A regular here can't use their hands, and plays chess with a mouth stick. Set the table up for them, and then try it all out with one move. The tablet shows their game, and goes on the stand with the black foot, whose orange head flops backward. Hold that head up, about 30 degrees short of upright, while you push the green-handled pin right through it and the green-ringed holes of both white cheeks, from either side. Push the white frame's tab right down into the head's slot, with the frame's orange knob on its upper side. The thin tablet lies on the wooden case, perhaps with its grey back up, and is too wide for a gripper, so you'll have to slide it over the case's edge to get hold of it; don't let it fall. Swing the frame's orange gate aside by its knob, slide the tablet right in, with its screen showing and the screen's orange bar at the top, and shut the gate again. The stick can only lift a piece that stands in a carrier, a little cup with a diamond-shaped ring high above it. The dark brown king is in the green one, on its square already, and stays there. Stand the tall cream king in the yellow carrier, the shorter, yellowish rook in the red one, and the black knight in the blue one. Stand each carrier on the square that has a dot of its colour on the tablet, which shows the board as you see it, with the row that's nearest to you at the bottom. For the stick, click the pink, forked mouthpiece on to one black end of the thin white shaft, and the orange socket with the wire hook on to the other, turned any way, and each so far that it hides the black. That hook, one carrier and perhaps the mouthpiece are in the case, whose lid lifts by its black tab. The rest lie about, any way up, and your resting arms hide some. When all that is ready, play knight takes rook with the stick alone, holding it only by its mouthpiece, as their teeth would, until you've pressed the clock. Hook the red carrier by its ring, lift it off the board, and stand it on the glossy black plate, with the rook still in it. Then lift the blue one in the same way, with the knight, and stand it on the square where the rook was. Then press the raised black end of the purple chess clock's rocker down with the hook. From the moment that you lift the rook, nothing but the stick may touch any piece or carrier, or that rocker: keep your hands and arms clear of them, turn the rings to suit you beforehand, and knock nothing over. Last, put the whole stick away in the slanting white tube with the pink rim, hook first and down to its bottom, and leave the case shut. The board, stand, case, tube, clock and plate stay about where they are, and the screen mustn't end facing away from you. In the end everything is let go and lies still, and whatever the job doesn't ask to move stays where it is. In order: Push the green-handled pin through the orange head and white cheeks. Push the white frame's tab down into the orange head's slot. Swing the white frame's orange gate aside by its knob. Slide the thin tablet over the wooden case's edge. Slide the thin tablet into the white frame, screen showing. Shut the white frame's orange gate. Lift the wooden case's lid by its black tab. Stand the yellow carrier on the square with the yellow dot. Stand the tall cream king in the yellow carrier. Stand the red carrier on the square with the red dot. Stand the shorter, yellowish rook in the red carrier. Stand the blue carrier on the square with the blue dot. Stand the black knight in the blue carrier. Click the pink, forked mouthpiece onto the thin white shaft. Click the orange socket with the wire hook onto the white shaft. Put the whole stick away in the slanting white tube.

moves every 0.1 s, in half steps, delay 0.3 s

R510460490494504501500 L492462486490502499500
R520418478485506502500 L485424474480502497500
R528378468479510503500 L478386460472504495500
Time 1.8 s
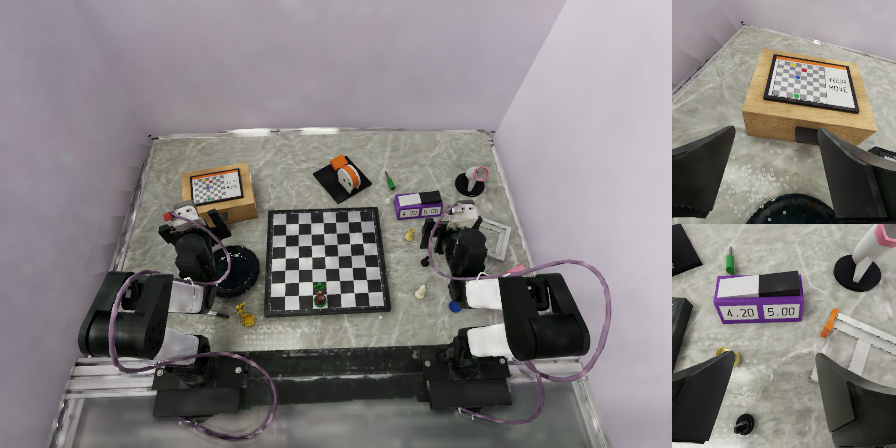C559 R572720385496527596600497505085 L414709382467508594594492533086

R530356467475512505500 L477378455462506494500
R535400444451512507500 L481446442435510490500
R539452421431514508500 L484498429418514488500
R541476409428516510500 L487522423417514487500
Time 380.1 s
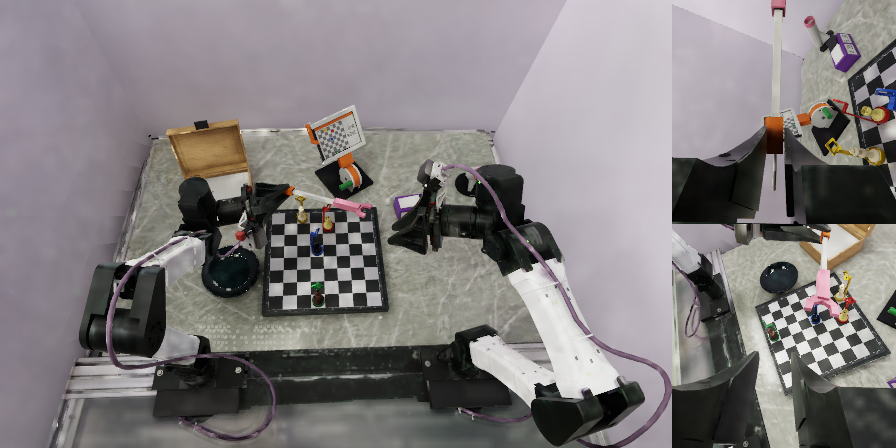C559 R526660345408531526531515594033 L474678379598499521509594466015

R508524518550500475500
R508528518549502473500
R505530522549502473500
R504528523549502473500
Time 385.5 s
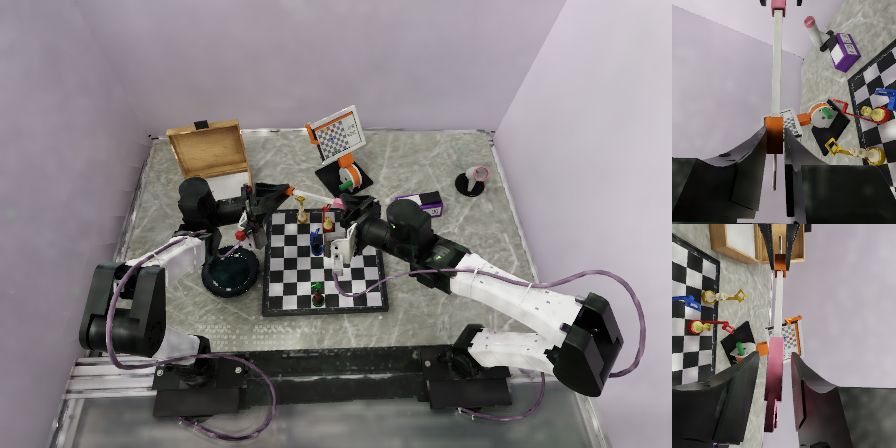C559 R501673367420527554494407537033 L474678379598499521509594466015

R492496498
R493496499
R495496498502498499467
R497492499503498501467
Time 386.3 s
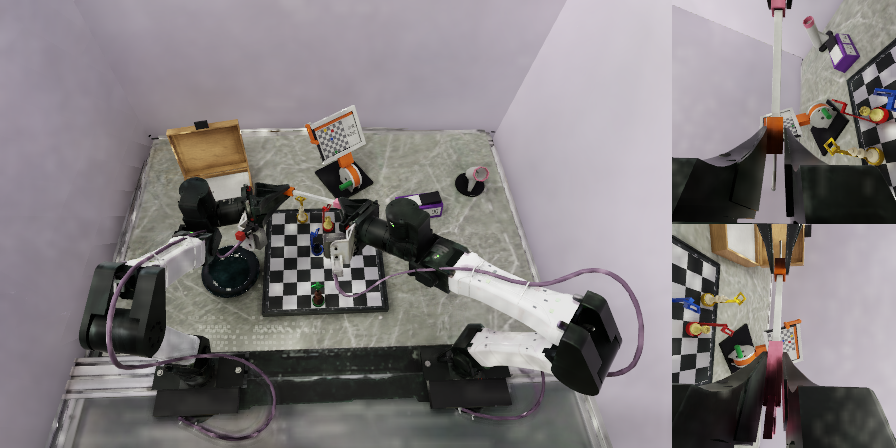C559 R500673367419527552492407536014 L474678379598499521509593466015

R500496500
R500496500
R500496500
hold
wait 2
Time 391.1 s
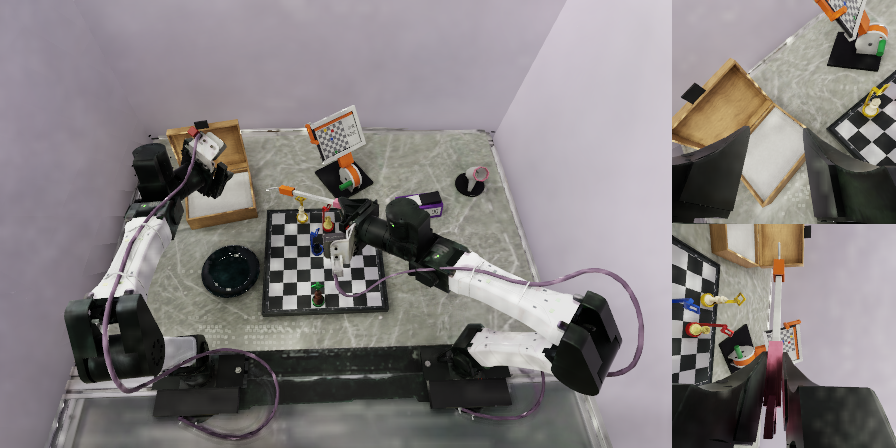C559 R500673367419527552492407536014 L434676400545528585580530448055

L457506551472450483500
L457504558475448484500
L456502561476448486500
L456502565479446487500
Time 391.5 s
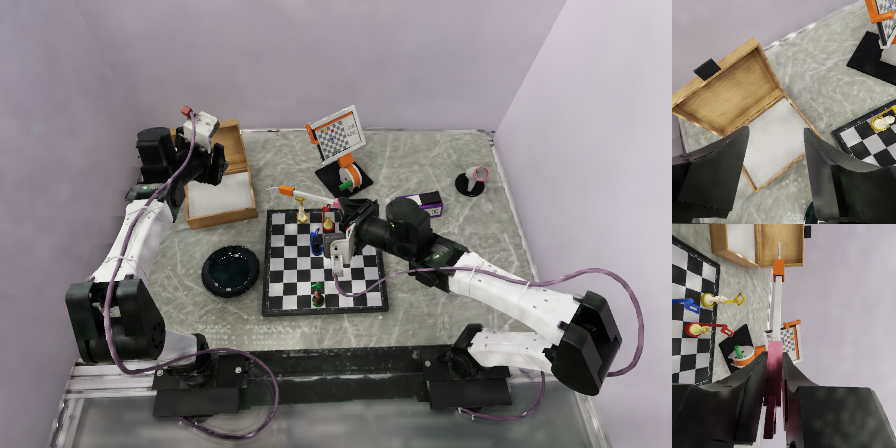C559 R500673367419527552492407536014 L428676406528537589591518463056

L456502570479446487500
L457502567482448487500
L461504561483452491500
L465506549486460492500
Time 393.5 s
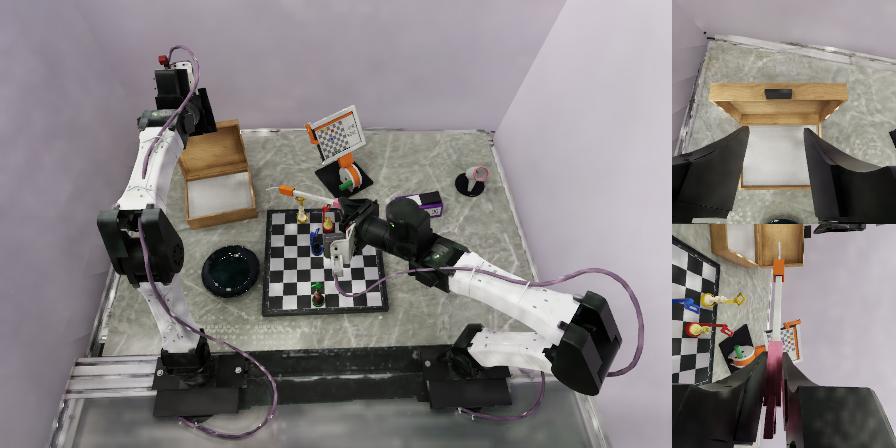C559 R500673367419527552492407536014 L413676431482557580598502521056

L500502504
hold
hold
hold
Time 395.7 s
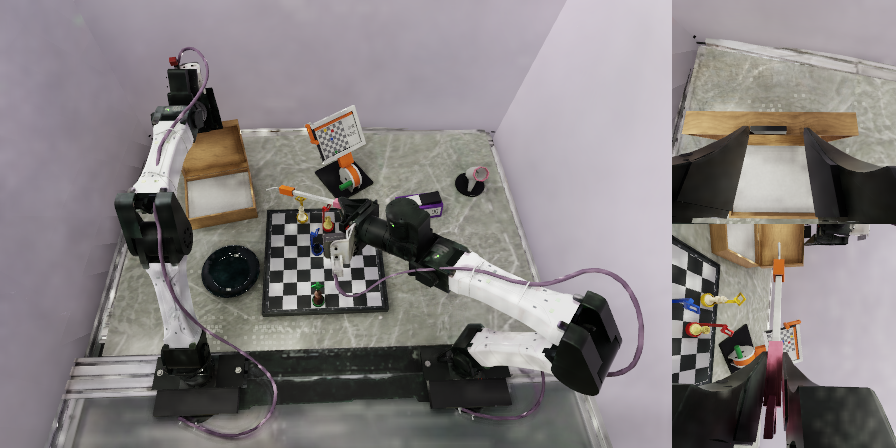C559 R500673367419527552492407536014 L413685442480558579597503522056

L483490511507500501500
L483490511507500501500
L484490509505500502460
L490494506503500501460
L497498504500502500460
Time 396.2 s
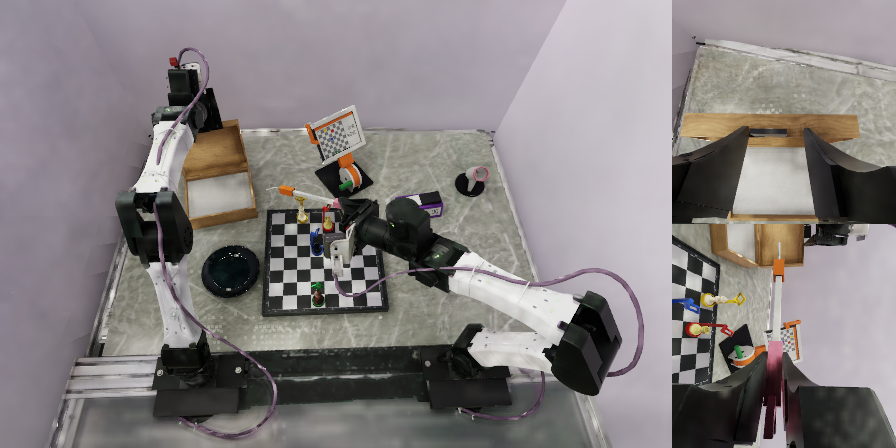C559 R500673367419527552492407536014 L412686443480558579597503523056

L498498501500500500468
L497498499500500500468
L497498499500500500468
hold
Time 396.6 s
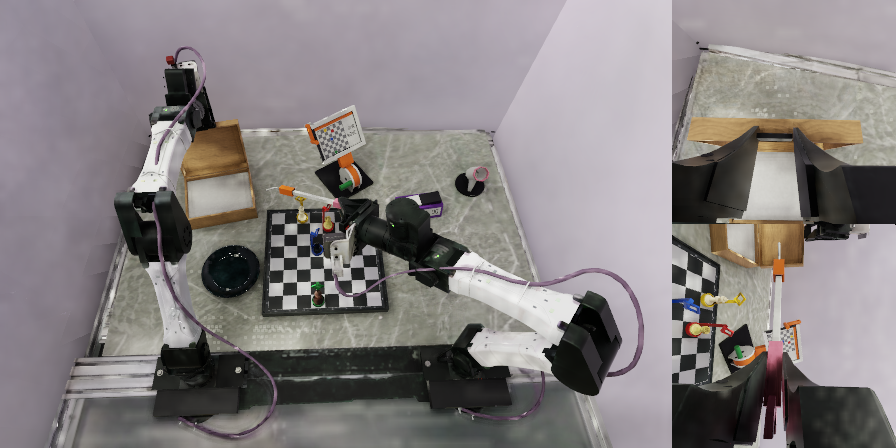C559 R500673367419527552492407536014 L411685444480556580597502523034

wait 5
L506494478
L517488456
L521488436
L524488416
L529492404
L529496399495500498490
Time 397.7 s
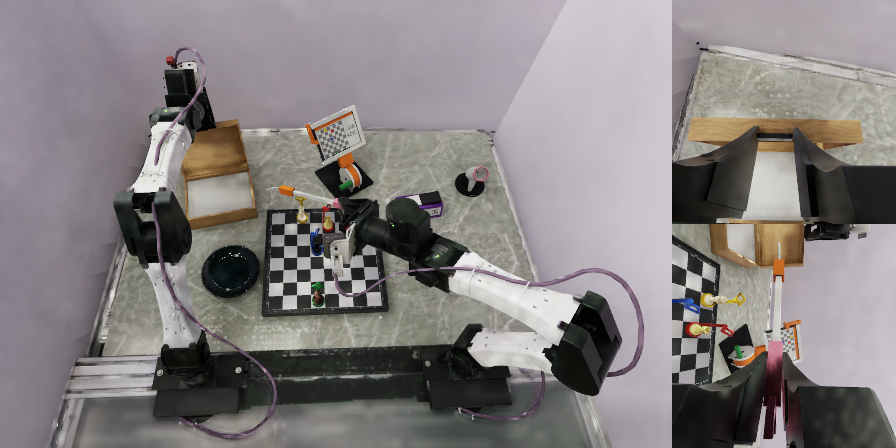C559 R500673367419527552492407536014 L411685443480555581597502522034

L529502399493498499490
L529508399495498498490
L528516402495496498490
L527522400495496498490
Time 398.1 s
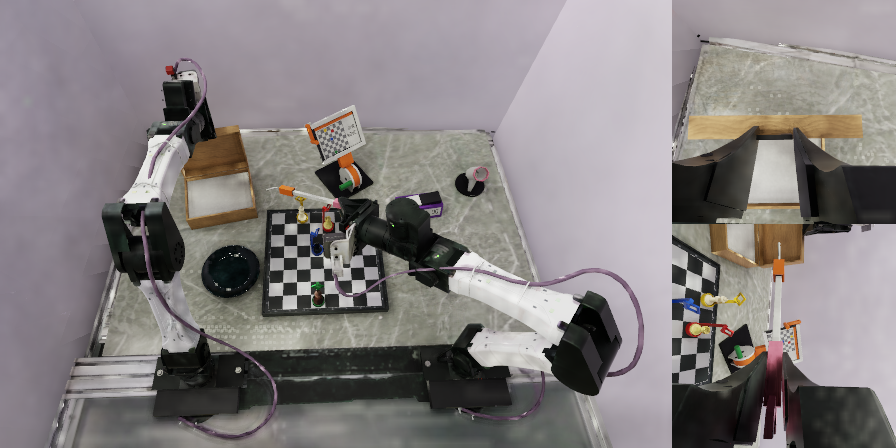C559 R500673367419527552492407536014 L413684433482554582598502520034

L527530405494494497490
L527534405494494497490
L526542408493492495490
L526548408493492495490
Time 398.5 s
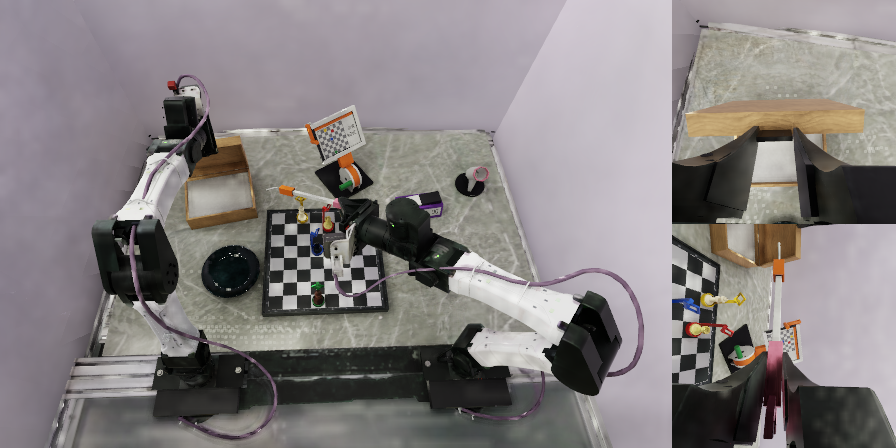C559 R500673367419527552492407536014 L416685423482554582598504519034

L526556410493492495490
L525562413493492492490
L522568417493492492490
L522574419491492491490
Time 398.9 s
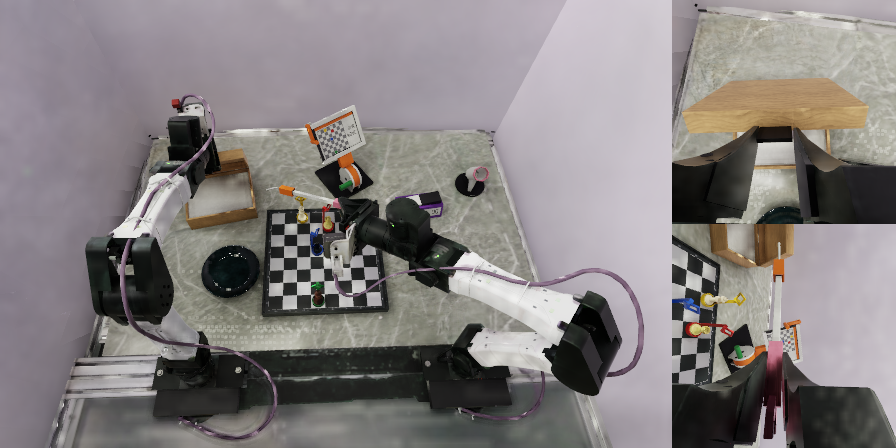C559 R500673367419527552492407536014 L418690413482554583598505518034

L523582421491492491490
L522590424488492491490
L523600426485492490490
L520608429485494490490
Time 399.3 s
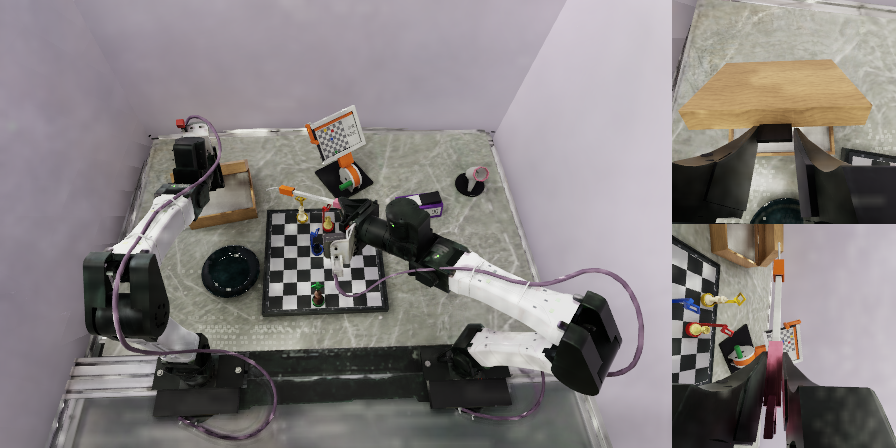C559 R500673367419527552492407536014 L420695406481551584598505519034

L519618432483494489490
L520628434480494488490
L516616443478494489490
L515616448478494489490
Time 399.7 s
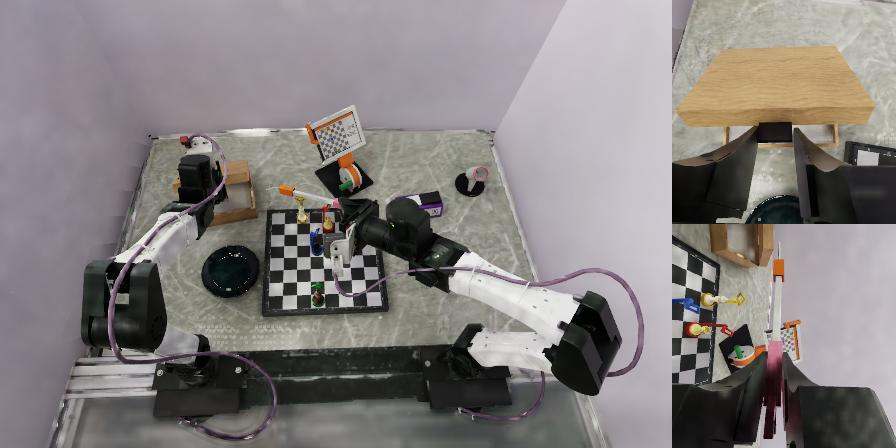C559 R500673367419527552492407536014 L421701401480548585598506519034

L512610456481494490490
L513610461483494489490
L511596466483494491490
L509574475490494490490
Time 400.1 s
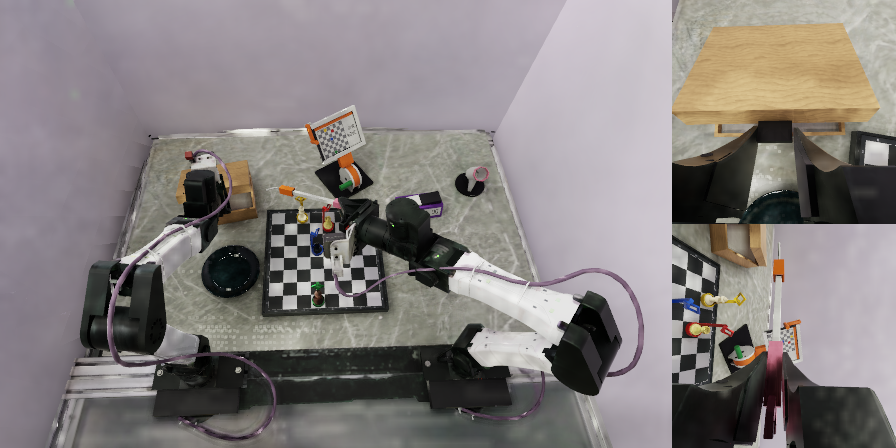C559 R500673367419527552492407536014 L422709397480550585598506520034

L508554482495496491490
L506550485496496493490
L504550486496496493490
L502548487496496493490
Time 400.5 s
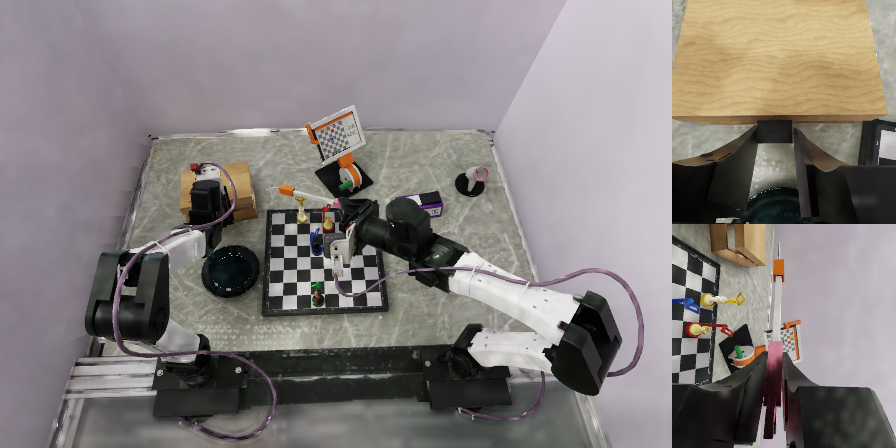C559 R500673367419527552492407536014 L422719394480555581598506520034

L501542490499496494490
L501536490501494493490
L501528490501494493490
L501522490501494493490
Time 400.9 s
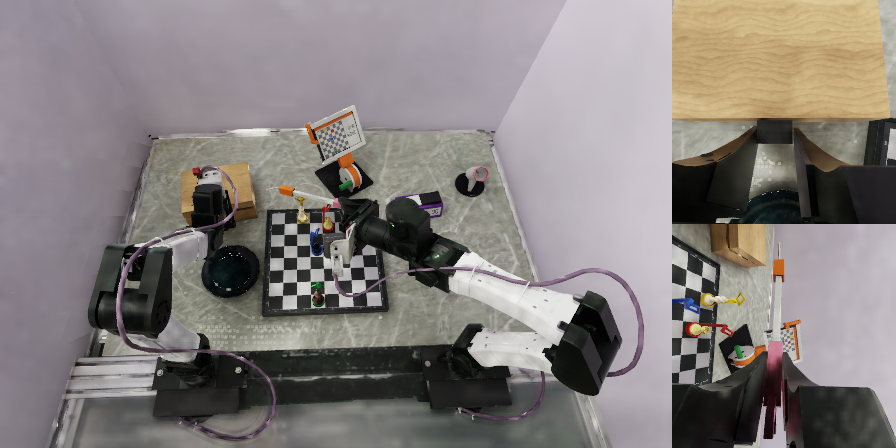C559 R500673367419527552492407536014 L422723394480556580598506520034

L501516490502496495490
L501516490502496495490
L501516490502496495490
L501516490501496493490
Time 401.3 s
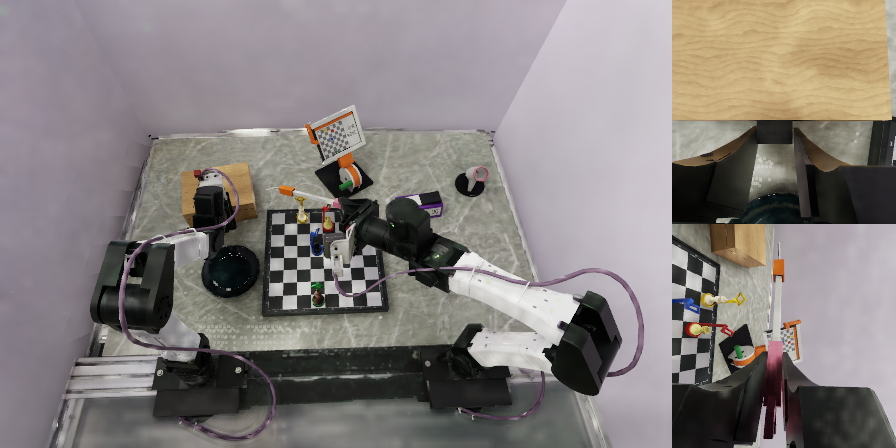C559 R500673367419527552492407536014 L422725394480557580598506520034

L501514490499496494490
L501514490499496494490
L501514490497496495490
L501514490497496495490
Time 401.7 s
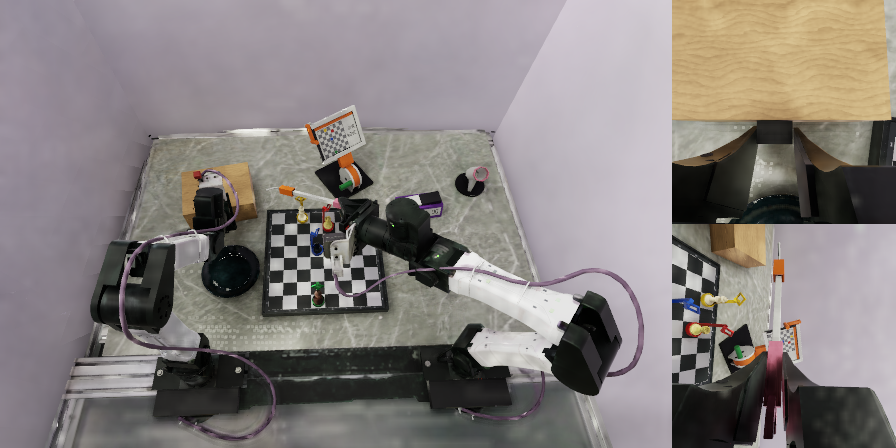C559 R500673367419527552492407536014 L422725394480556581598505521034

L501514490497496495490
L501514490497496495490
L501514490497496495490
L501514490497496495490
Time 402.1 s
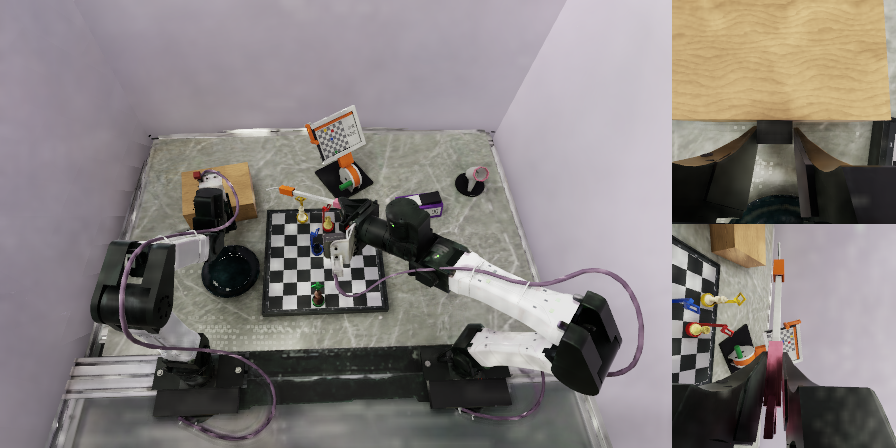C559 R500673367419527552492407536014 L422725394480555581598505521034

L501514490497496495490
L501514490497496495519
L501514490497496495519
L501514490497496495518
L505516488
L508514486493502499500
L507512487494502501500
L506508490
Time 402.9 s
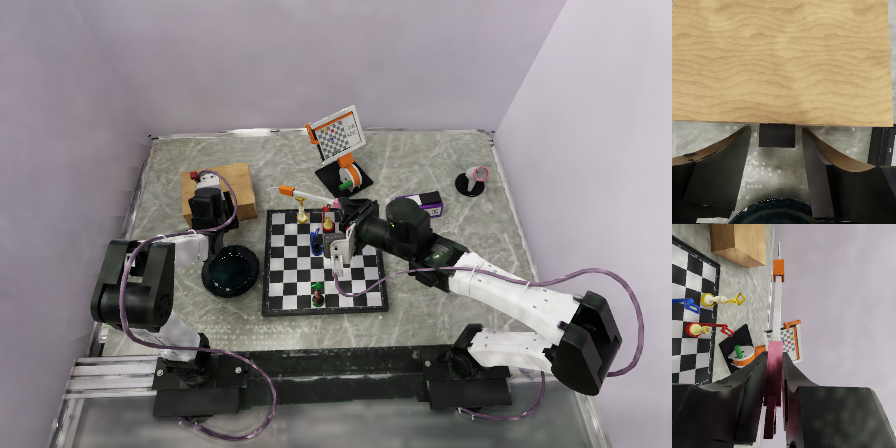C559 R500673367419527552492407536014 L421725394479555581597502524052

L506508490
L503506494
L502504495
L503502496
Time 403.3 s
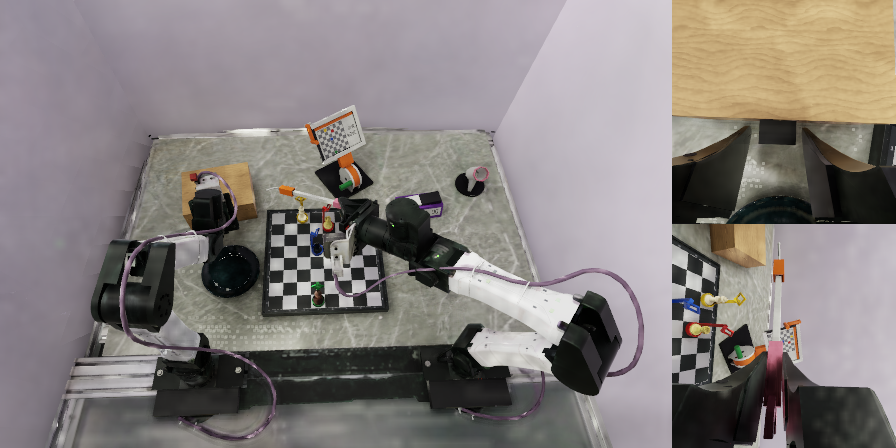C559 R500673367419527552492407536014 L421726393479556580597502524052

hold
hold
hold
L501496502
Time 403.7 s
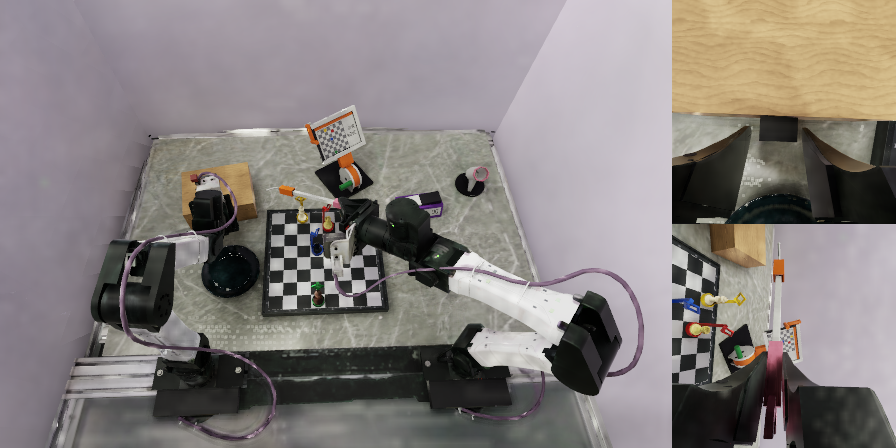C559 R500673367419527552492407536014 L421727393479557580597502524052

L499496503
L499496503
L499496503
L499496503
L499496503
L507476484
L514458467503502501500
L515438448
L510428435
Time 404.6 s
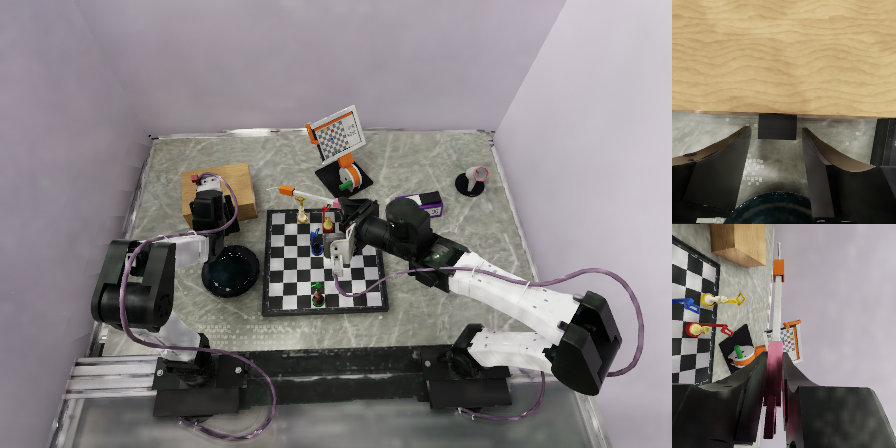C559 R500673367419527552492407536014 L422727392479558579597502524052

L499454445
R510502497490504503490 L476470445487492501500
R517506493481510506490 L456482442480488502500
R522508490474512507490 L444476440478486501500
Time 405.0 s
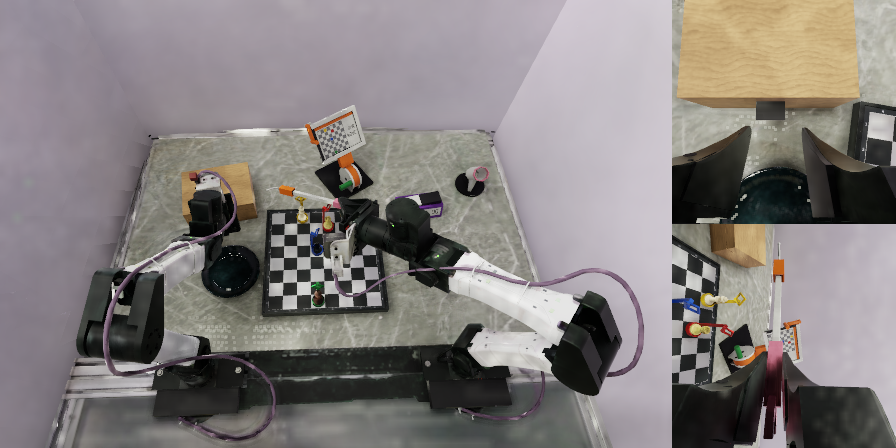C559 R500673367419527552492407536014 L425715387483553583598501520052

R527504487469516510490 L438450445484488500500
R532498487467518511490 L439434452487490498500
R532492487468518513490 L443436451486492499500
R532488487468520513490 L446442448486494499500
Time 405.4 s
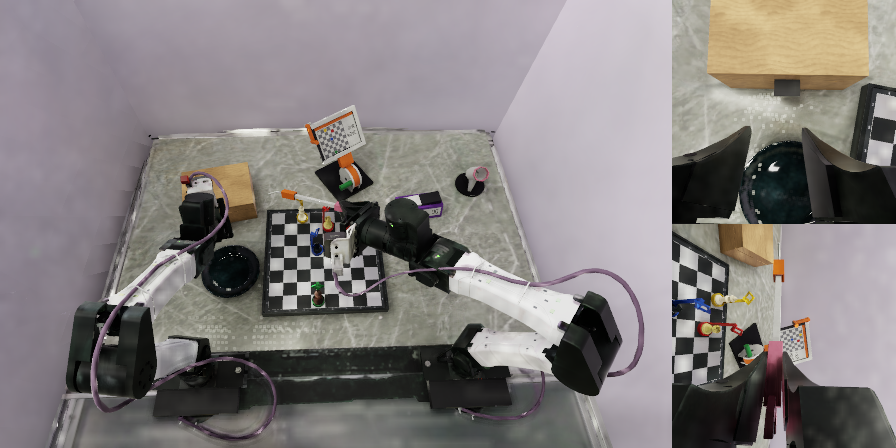C559 R501675366420531552494410543014 L421712379479558579597504523052

R531482490469520515490 L447444445483496498500
R529476491470520516490 L449446446485498497500
R531476490470520516490 L449442446485498497500
R530478488470522516490 L452442447486498496500
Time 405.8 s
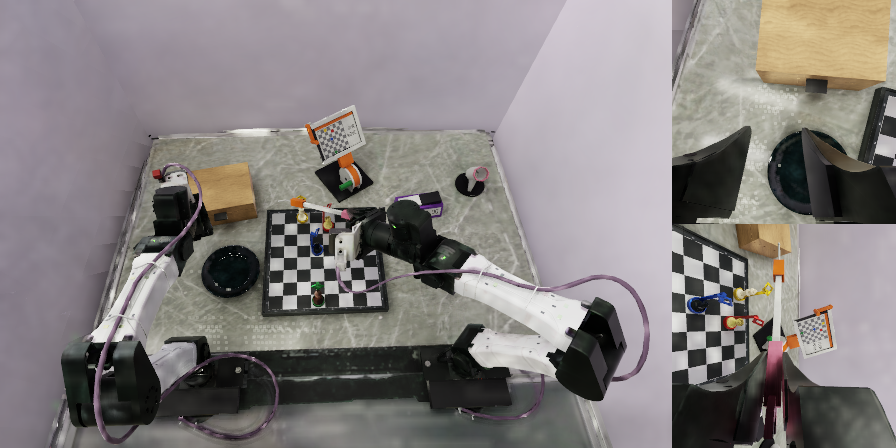C559 R506679364423537552499418557014 L412701373474560575595504530052

R529480486470520516490 L454442446486500496500
R529480486470522516490 L454442446488500495500
R530480488470522516490 L456440445490500494500
R528480489473522517490 L458440445492500493500
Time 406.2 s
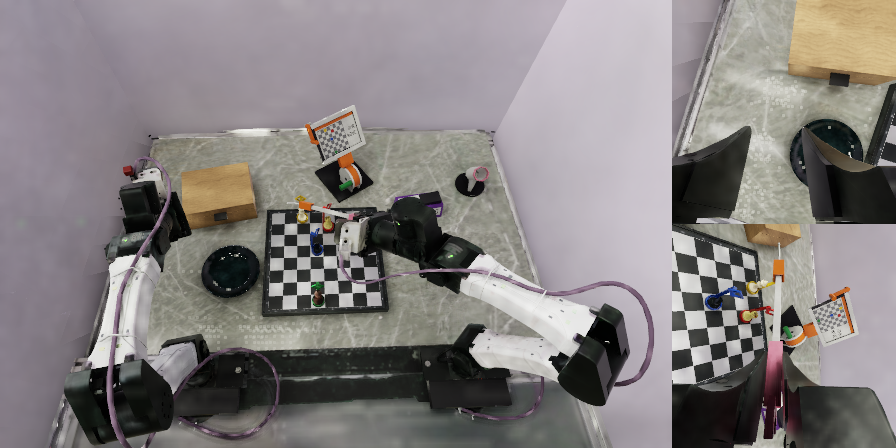C559 R509680363426542553509427568014 L403692366471564571594505534052

R528480489473522517490 L459438447493502492500
R529480486473522517490 L459438447493502492500
R527478487473522517490 L461442451492502490500
R531478485469526517490 L480466468492506490500
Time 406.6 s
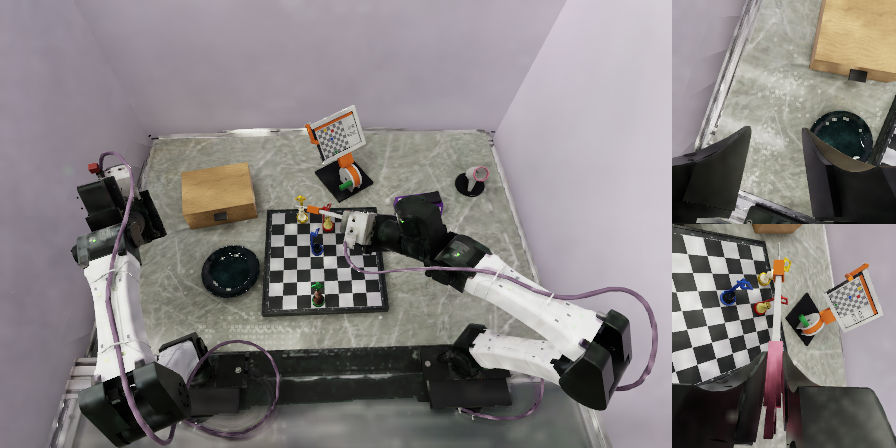C559 R513681362430546554519439577014 L394683358469567567593505538052

R534480483465528519490 L497488483493508492500
R537484480462532521490 L512502493496510493500
R538488477462532521490 L510500497497506495500
R538490474460532522490 L504496500
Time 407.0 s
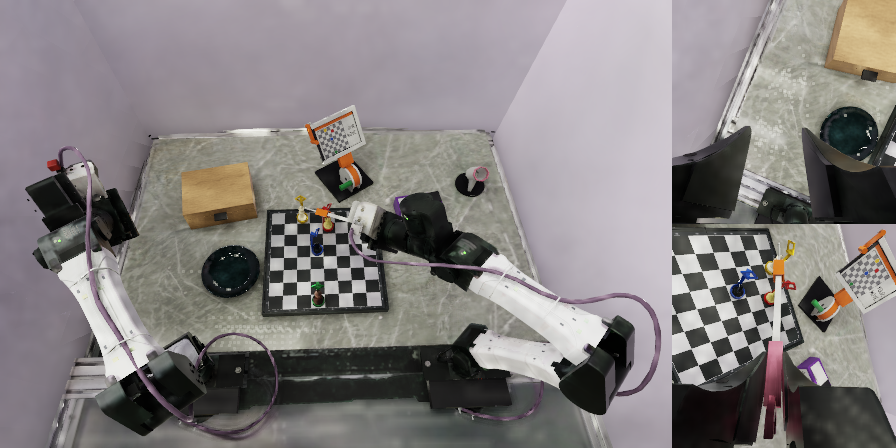C559 R517682360434551555531451582014 L386674352468569565591504540052

R537488475460534522490 L503496501
R537488475460534522490 L499494503
R533488473460532522490 L497494504
R531492474460532522490 L497494502
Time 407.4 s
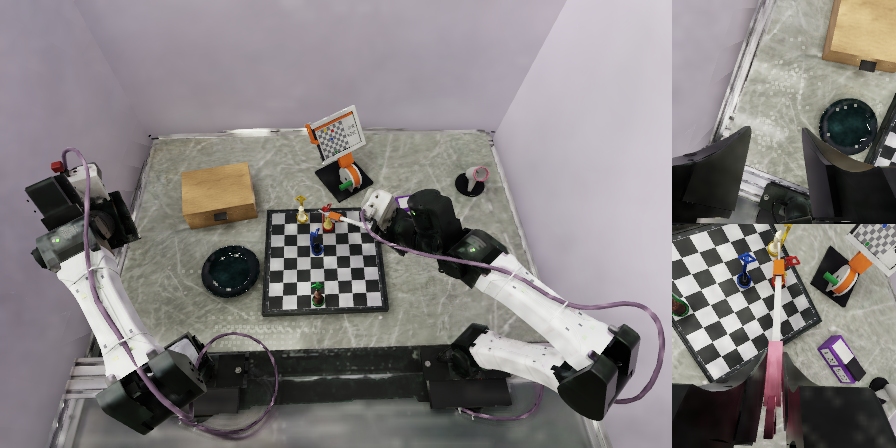C559 R524684359439557556547469583014 L388675351471571565593503538052

R529494475461532524490
R512510484468526520490
R497518495476520518490
R486518499484512513490
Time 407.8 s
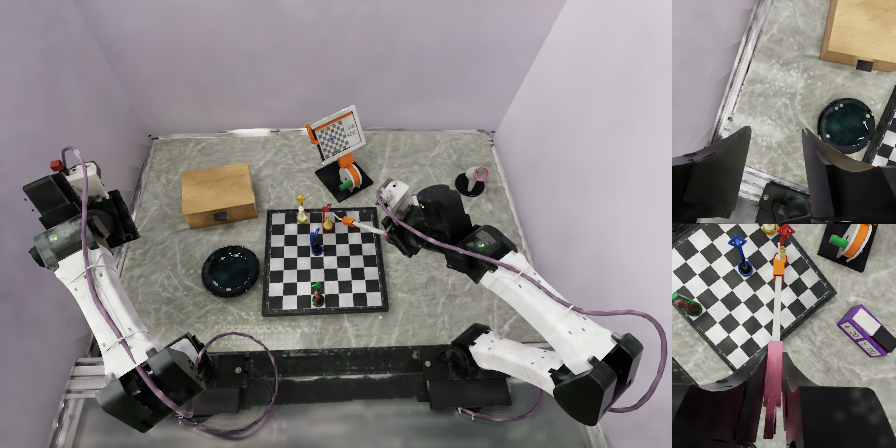C559 R530686357445563555563489576014 L388674351472571565593503537052

R476520506489506509490
R471518514491502505490
R468512516495498503490
R469504515
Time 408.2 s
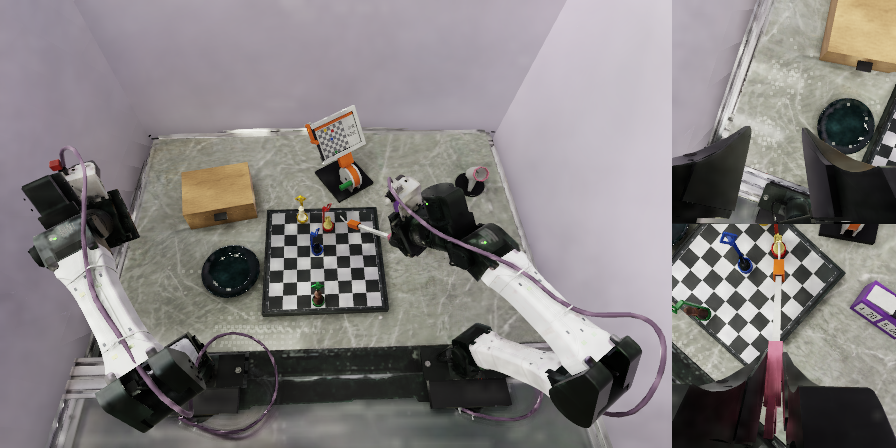C559 R532688357447565555572500569014 L388674351472571565593502537052

R471492514
R474484515502498503490
R473478517
R474472519502500503490
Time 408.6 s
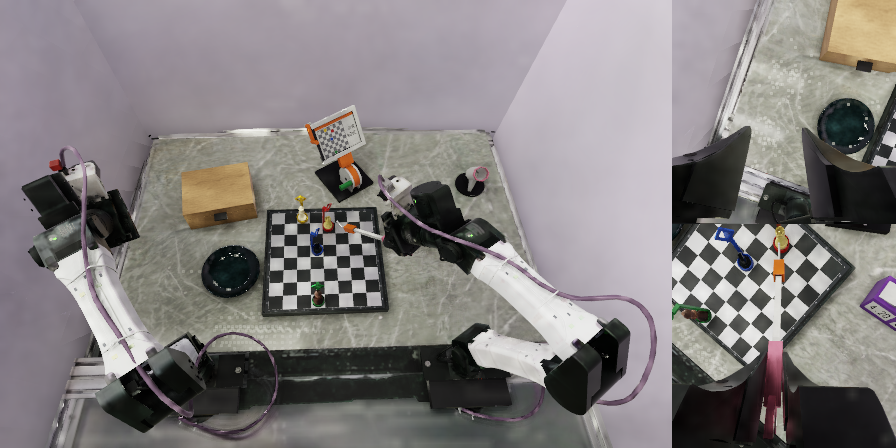C559 R529693359448569551573504569014 L388674351472571565593502537052

R474468519
R479468516505500504490
R484474509505500504490
R488476507
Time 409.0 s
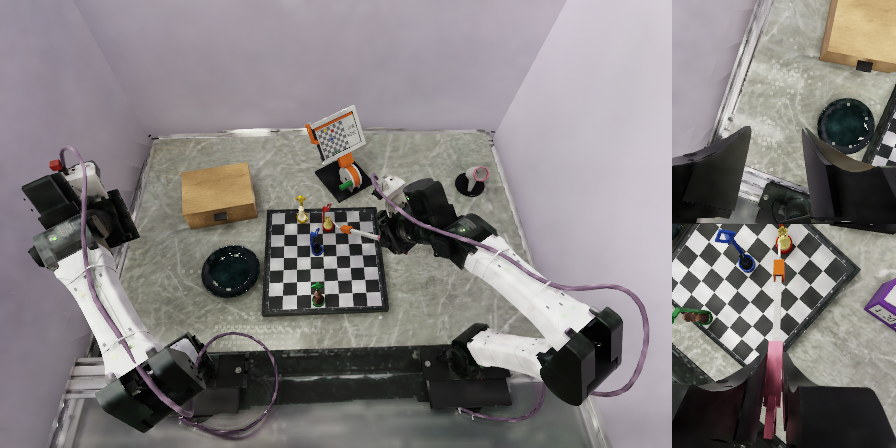C559 R527693360448570549572505569014 L388674351472571565593502537052

R490476506505500504490
R490476506505500504490
R490476506505500504490
R491480505
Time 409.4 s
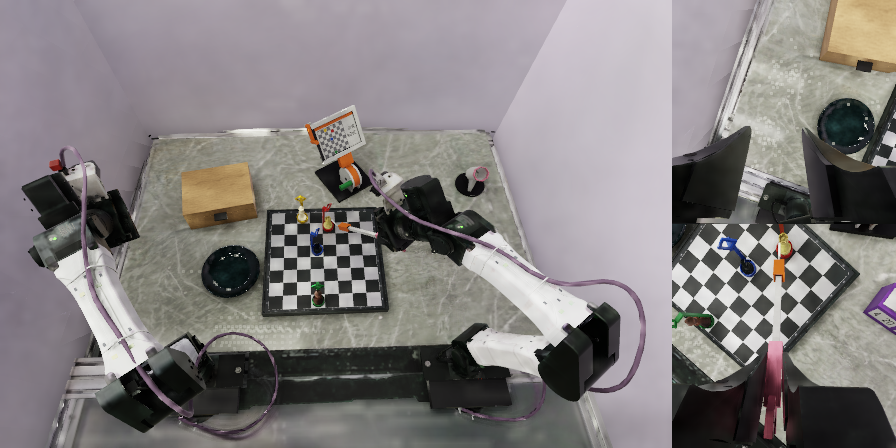C559 R526693361448570549572505569014 L388674351472571565593502537052

R495488503
R498496501
hold
hold
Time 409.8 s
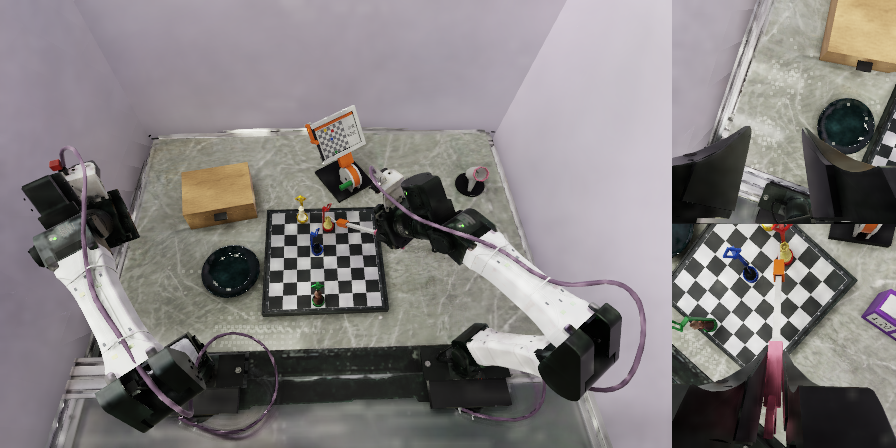C559 R524690361447568551572505569014 L388674351472571565593502537052

hold
hold
hold
R501502502
R502502503501502497490
R502502503
R502502503
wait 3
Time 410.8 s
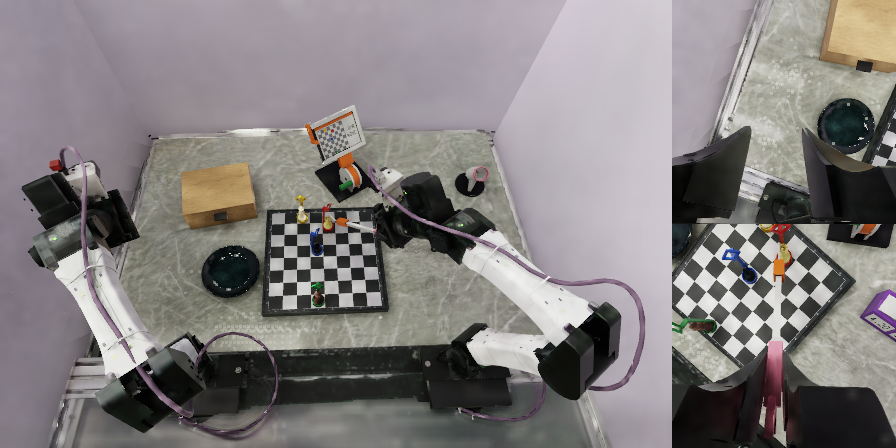C559 R524690362448568551573504568014 L388674351472571565593502537052

hold
R497496504502500503490
R493490508505500504490
R491486512508500507490
R488482516509500509490
R485480518512498509490
R485480518512498509490
R487484514508498507490
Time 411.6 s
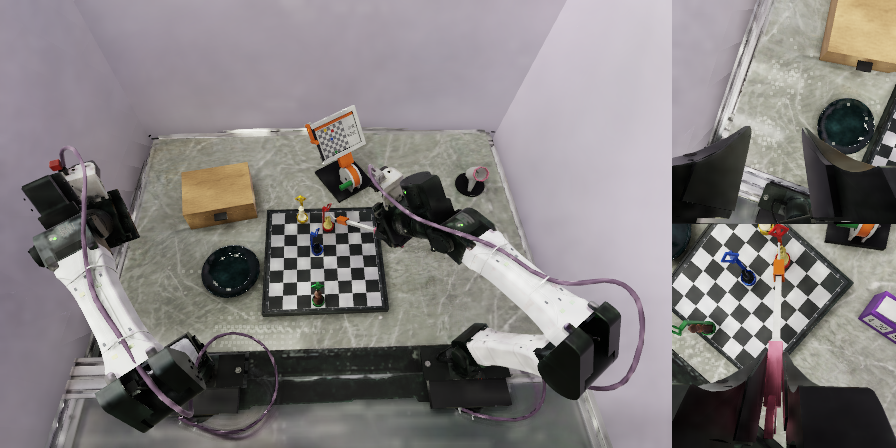C559 R524690362448568552573504568014 L388674351472571565593502537052

R491488509506498506490
R494494506
R495494503
R497496504
